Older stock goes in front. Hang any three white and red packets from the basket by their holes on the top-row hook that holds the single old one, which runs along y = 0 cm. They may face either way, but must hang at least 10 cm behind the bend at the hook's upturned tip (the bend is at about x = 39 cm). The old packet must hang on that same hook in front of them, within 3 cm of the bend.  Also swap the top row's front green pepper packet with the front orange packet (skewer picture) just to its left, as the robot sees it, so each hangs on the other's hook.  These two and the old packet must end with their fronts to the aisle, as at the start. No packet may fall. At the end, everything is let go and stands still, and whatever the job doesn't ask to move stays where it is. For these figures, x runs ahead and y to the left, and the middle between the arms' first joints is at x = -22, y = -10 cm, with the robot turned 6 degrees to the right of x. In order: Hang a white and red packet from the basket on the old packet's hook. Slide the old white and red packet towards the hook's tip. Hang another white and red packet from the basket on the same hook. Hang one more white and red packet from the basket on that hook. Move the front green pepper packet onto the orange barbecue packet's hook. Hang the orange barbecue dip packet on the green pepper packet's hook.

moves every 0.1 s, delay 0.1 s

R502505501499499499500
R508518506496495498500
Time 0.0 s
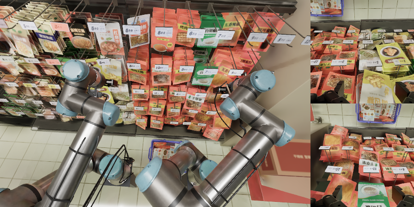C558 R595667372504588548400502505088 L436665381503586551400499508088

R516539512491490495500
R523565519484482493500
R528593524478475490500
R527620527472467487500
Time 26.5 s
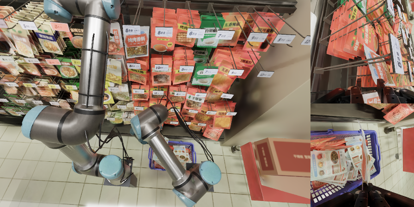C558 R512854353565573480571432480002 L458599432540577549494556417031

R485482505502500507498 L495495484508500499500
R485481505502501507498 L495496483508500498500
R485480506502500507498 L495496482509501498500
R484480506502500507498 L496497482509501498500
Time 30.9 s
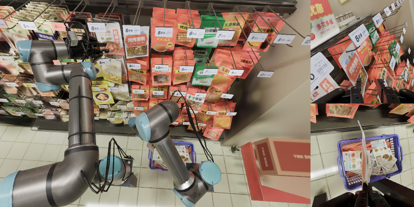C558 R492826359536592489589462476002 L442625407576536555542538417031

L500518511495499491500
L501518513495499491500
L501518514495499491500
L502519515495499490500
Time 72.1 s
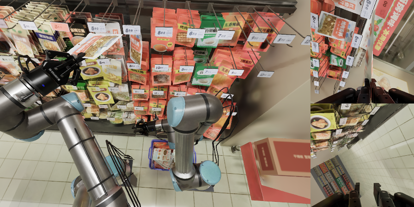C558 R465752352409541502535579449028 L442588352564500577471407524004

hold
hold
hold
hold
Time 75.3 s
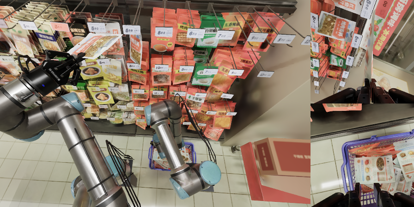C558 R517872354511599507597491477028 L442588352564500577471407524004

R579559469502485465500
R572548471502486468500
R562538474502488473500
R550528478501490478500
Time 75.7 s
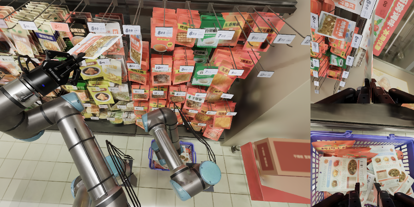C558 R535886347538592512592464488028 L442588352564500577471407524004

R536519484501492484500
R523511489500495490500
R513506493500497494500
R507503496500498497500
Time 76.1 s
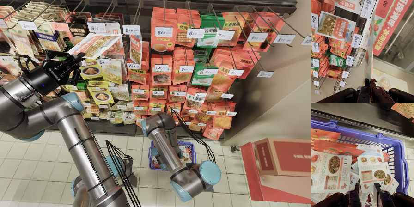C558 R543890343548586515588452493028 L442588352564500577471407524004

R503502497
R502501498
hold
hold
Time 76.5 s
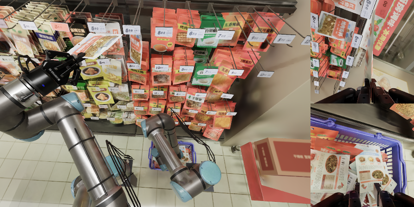C558 R544890343549586515587451494028 L442588352564500577471407524004

hold
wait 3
R502505502499500500516
R504510504498500500516
R507515506497500500516
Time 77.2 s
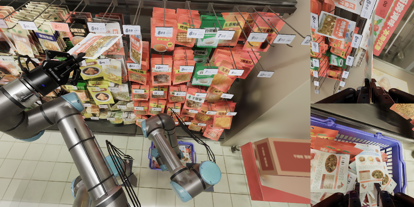C558 R544891343549586515587451495028 L442588352564500577471407524004

R508518507496500500516
R509520508495500501510
R510521509495500501500
R510521509495499501500
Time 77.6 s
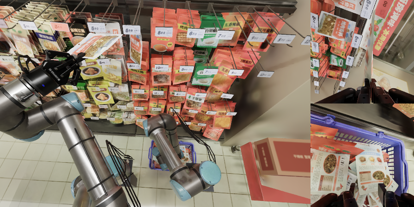C558 R546894344549586513587451496044 L442588352564500577471407524004

R508517507496500500500
R508517507496499500500
R508517507496500500500
R509519507496499500500
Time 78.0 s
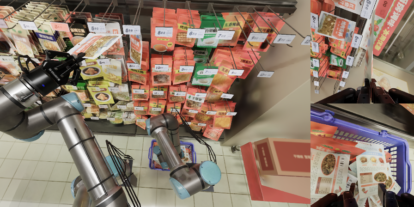C558 R548899346549587510587451499044 L442588352564500577471407524004

R509520508495499500500
R510521508495499500500
R510521509495499500500
R510521509495500500500
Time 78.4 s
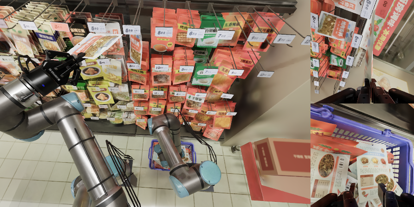C558 R551904348549587507587451501044 L442588352564500577471407524004

R508516507496500500500
R508517507496500500500
R508517507496500500500
R508519507496499500500
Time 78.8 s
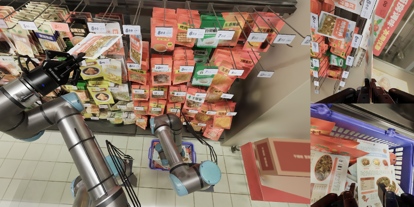C558 R553908350549587504587451503044 L442588352564500577471407524004

R509520508496499500500
R509521508495499501500
R510521509495499501500
R510521509495500501500
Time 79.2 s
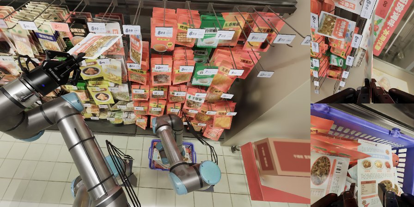C558 R555913352548588501587452506044 L442588352564500577471407524004

R508516507496500500500
R508517506497500500500
R508517505497500500500
R509519505
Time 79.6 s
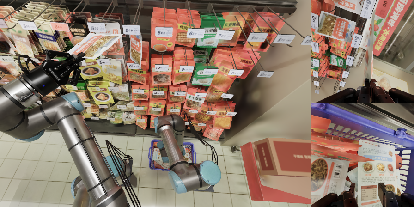C558 R557917354548588498587452507044 L442588352564500577471407524004

R510521505497500500500
R510522505497500500500
R509519505497499500500
R510519503
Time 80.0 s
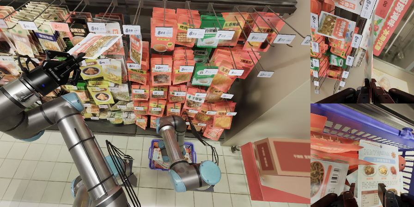C558 R559922355548588497587452508044 L442588352564500577471407524004

R510520502
R510521501
R511522500
R509517500
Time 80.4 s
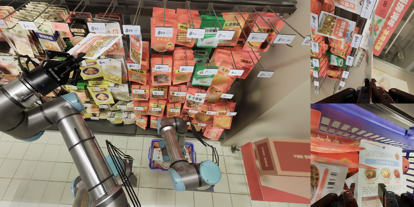C558 R561927355548588496587452510044 L442588352564500577471407524004

R509517500
R509517500
R508514500
R506508500500501500460
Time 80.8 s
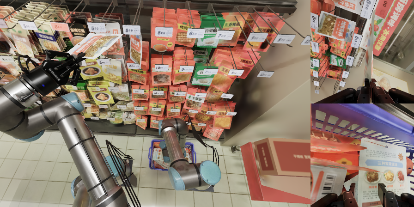C558 R564931355548588496587452510044 L442588352564500577471407524004

R504502500500501500460
R502497500500501500460
R501495500
R500493501500500500464
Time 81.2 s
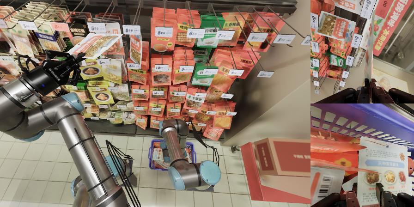C558 R564932355548588496587452509029 L442588352564500577471407524004

R500493501500500500471
R500488499500499497473
R500484498500499495475
R500480497500498492477
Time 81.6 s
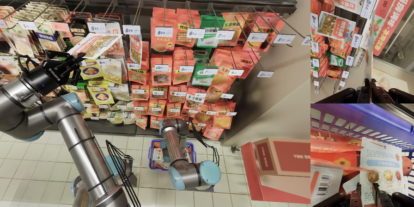C558 R564930355549587496587451510021 L442588352564500577471407524004

R499478496500498491479
R499476496500498490482
R499475496500498490485
R499475496500498490487
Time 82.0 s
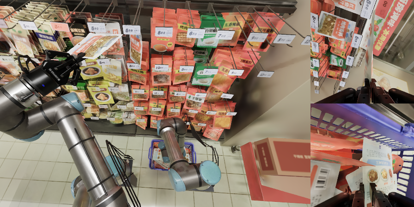C558 R564925354556583497583445511011 L442588352564500577471407524004

R499476497500498491489
R498476497500499493490
R497475498500499495492
R497475498500500496493
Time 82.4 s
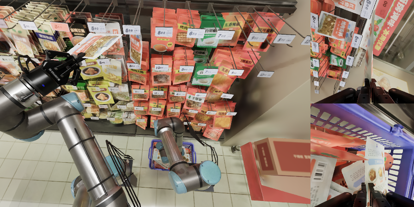C558 R564919352562579497578439512006 L442588352564500577471407524004

R497475498500500497494
R497475498500500498495
R497476498500500498495
R496476499
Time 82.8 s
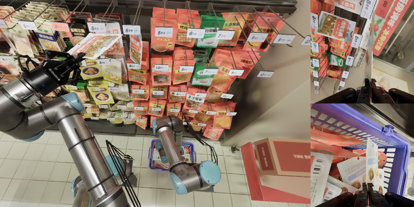C558 R563913352563577497577437513003 L442588352564500577471407524004

R495476500
R494476500
R493476501500499499498
R493476501
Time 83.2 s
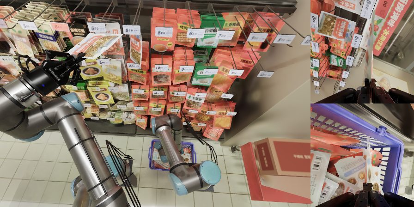C558 R562908351564577497576437513001 L442588352564500577471407524004

R493475501500499498499
R494479501
R494479501
R494479501500500498500
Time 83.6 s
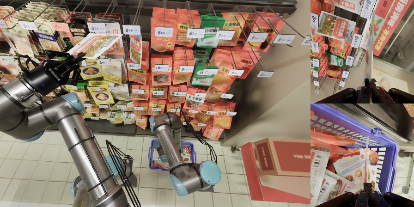C558 R561902351565576498575436513000 L442588352564500577471407524004

R493478501
R492477501500500498500
R492476501
R492475501500500498500
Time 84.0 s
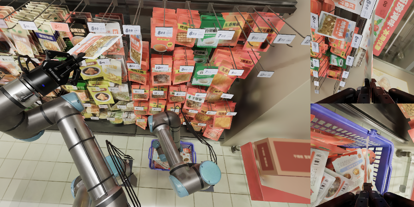C558 R559897351566575498574435514000 L442588352564500577471407524004

R493478501
R495484501
R497489501
R498494501
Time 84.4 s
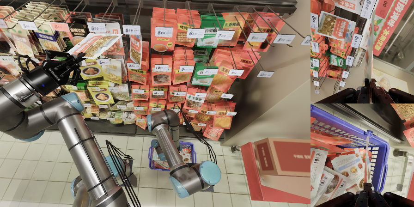C558 R558893351567574498574434514000 L442588352564500577471407524004

R499496501
R499498502
R499499502
hold
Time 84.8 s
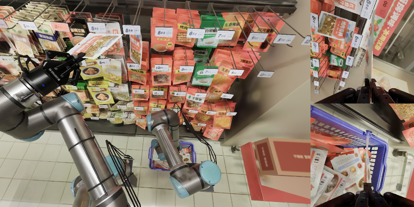C558 R558892351567574498574434514000 L442588352564500577471407524004

hold
hold
hold
hold
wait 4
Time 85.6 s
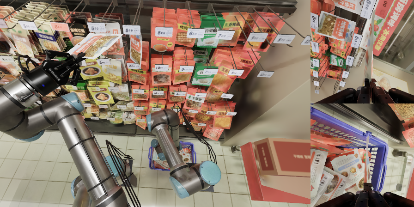C558 R557892352567574498574434513000 L442588352564500577471407524004

R499498501
R493492507501499501500
R484483515502499504500
R472471525503499507500
R460458535503499511500
R448444544504498514500
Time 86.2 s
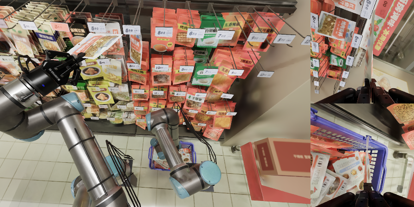C558 R553887356564576500576436513000 L442588352564500577471407524004

R437429549505498518500
R428414550506497521500
R420400549506496523500
R437420536505496518500
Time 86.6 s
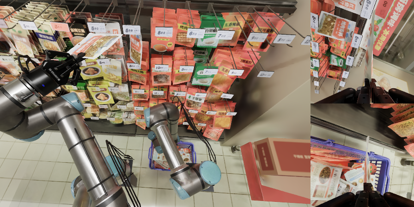C558 R537870368552585504585448512000 L442588352564500577471407524004

R433410531505495520500
R429400525506494522500
R443418517505495518500
R436404513506493520500
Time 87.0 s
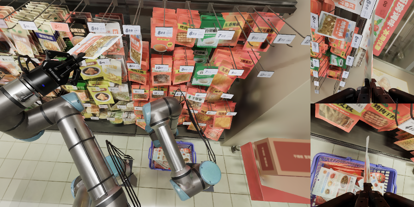C558 R521847376536593511592463513000 L442588352564500577471407524004

R432392505506492523500
R445412501505493518499
R440398494505491521499
R439389484506490523499
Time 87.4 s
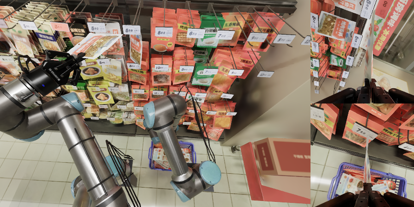C558 R506825378520597517596477517001 L442588352564500577471407524004

R451410485505491519499
R449399475506490521499
R449394465506488523499
R448384454507486525499
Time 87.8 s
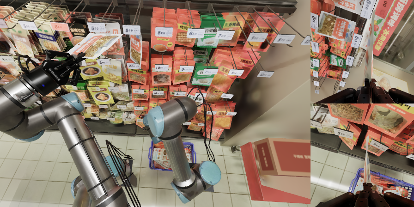C558 R493800374501597523597493524001 L442588352564500577471407524004

R460408460505489520499
R462408453506488520499
R466411447506487520499
R468410440506486521499
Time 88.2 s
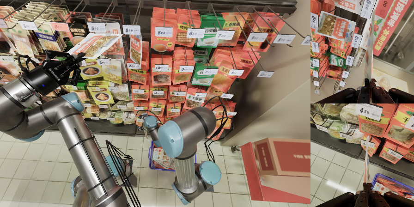C558 R482776364481594527593509534001 L442588352564500577471407524004

R471412435506485521499
R476420434506485520499
R481430438506487518499
R485443444505488516499
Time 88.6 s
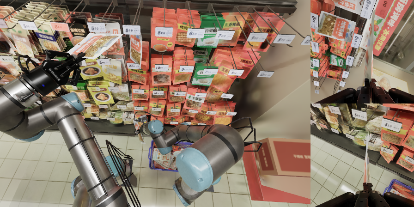C558 R475755349461588528586523546001 L442588352564500577471407524004

R489456454504491512499
R493469466503493509499
R496481478502495506499
R498490487501497503499
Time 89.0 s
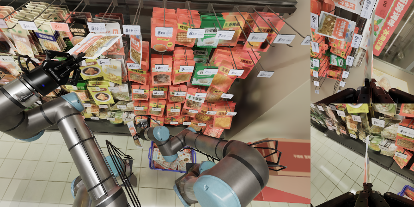C558 R473744339451582528580529553001 L442588352564500577471407524004

R499495493
R500498496
R500499497
hold
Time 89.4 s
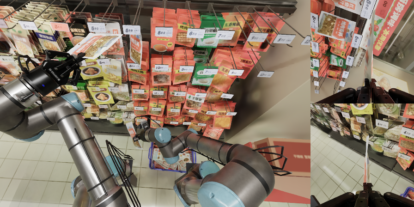C558 R473743337450582528578530554001 L442588352564500577471407524004

hold
hold
hold
hold
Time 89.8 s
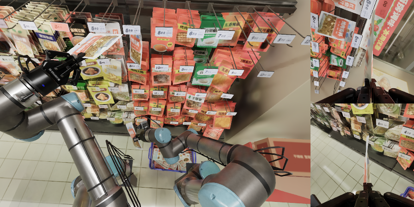C558 R472743337449582528578530554001 L442588352564500577471407524004

hold
R496493508500501503499
R486473526502504510499
R474441554505507521499
R465402585509510533499
R470412575509509529499
R474383592513509536499
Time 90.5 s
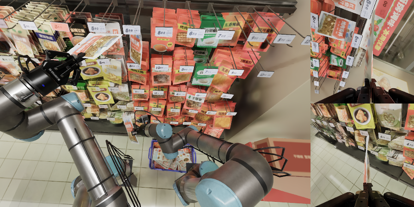C558 R466728350437570534575542551001 L442588352564500577471407524004

R484409569510506527499
R492379583515505533499
R497406562512503525499
R508377572517501530499
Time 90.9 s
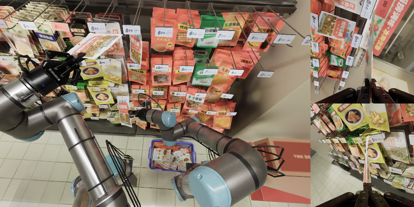C558 R462703369424548544565555552001 L442588352564500577471407524004

R509405553514500522499
R521382558519498526499
R533371554524496526499
R530395542520496520499
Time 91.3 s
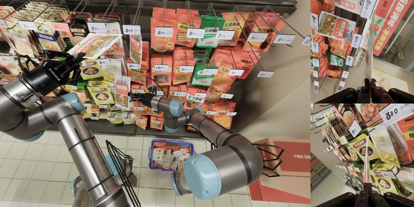C558 R465676383416524549552560561001 L442588352564500577471407524004

R538396534523494518499
R542408524523493513499
R542420517522493510499
R536439511518494506499
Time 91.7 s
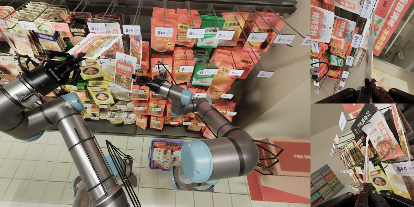C558 R474651392412501547540554574001 L442588352564500577471407524004

R525461506512496503499
R515478504507498501499
R508489502504499500499
R504495502
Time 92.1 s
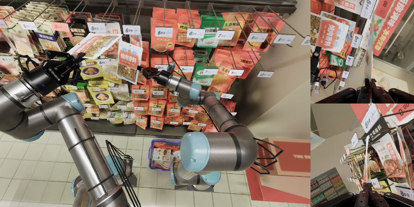C558 R480642393410495544536548580001 L442588352564500577471407524004

R502498501
R501499501
hold
hold
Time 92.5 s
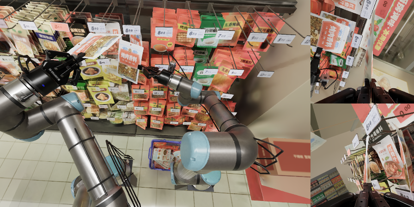C558 R480641393410494544536547581001 L442588352564500577471407524004

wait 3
R502499506501499500499
R503498511502498500499
R504497517503498500499
R505497520504497500499
R506496522505497500499
R505497521505497500499
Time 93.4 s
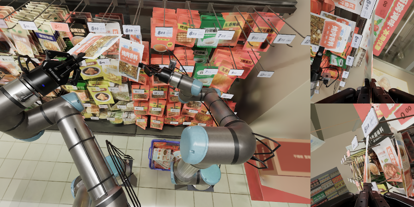C558 R481640397409493542535545582001 L442588352564500577471407524004

R505496520504498499499
R504497520503498499499
R503497519
R503497518502499500499
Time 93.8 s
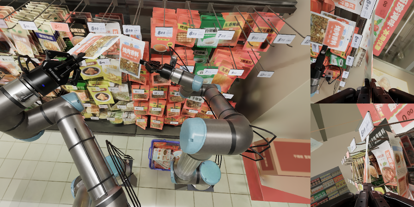C558 R482639402409492540533541585001 L442588352564500577471407524004

R502497514
R502498513
R501498512
R501498512
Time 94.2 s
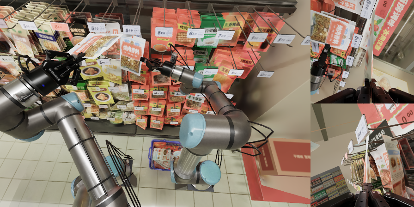C558 R483639406408492539533540586001 L442588352564500577471407524004

R500498511
R500499510
R500500509
R500500508
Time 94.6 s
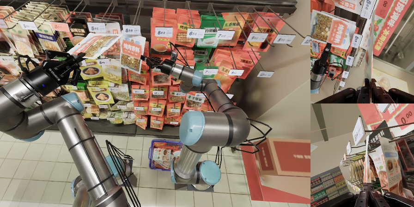C558 R483638409408491539533540586001 L442588352564500577471407524004

R500500508
R500500506
R500501505
R500501505
